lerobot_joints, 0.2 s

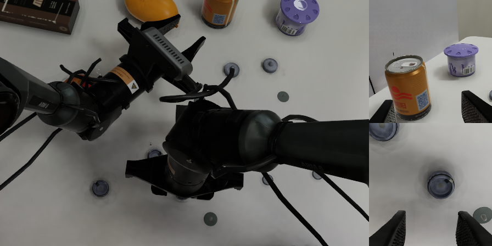R joints 54 104 -51 -3 41 64, 164 -68 63, -1 0 -100, -10 -99 0, 38. L joints -43 136 -63 2 -65 5, 417 -76 114, 73 -68 -7, -68 -73 -7, 50. Camera 3 -6 708, 39 -10 -92, -1 -99 10
{"right_j1.pos": 54.4, "right_j2.pos": 104.2, "right_j3.pos": -51.1, "right_j4.pos": -2.7, "right_j5.pos": 41.1, "right_j6.pos": 64.4, "right_grip.pos": 38, "left_j1.pos": -42.9, "left_j2.pos": 136.1, "left_j3.pos": -63.3, "left_j4.pos": 1.6, "left_j5.pos": -65.2, "left_j6.pos": 5.0, "left_grip.pos": 50}

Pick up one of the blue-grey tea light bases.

{"right_j1.pos": 55.2, "right_j2.pos": 106.2, "right_j3.pos": -50.3, "right_j4.pos": -4.2, "right_j5.pos": 37.8, "right_j6.pos": 65.0, "right_grip.pos": 38, "left_j1.pos": -43.0, "left_j2.pos": 136.2, "left_j3.pos": -63.3, "left_j4.pos": 1.7, "left_j5.pos": -65.6, "left_j6.pos": 4.9, "left_grip.pos": 50}
